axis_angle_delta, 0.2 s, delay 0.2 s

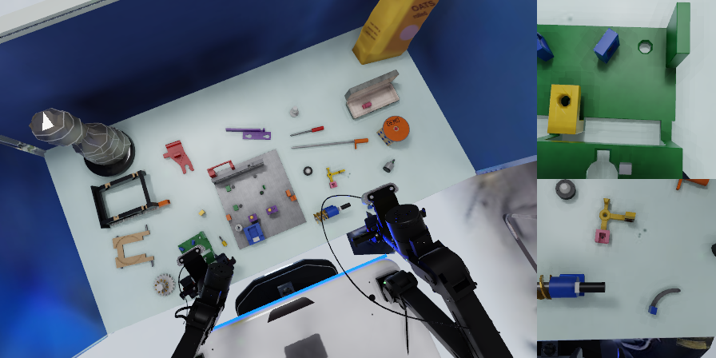R 222 -282 194, 46 -1 -89, -1 -100 0, 19. L 257 173 18, 49 10 -87, 18 -98 0, 68. Camera 284 -35 968, 14 -6 -99, -37 -93 0

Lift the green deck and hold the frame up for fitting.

right position: 0.4 0.6 0.2; rotation: 0.70 0.46 -0.54 4.4; gripper: 1.9
left position: 0.0 -0.1 1.4; rotation: -0.73 0.30 -0.62 0.5; gripper: 2.7
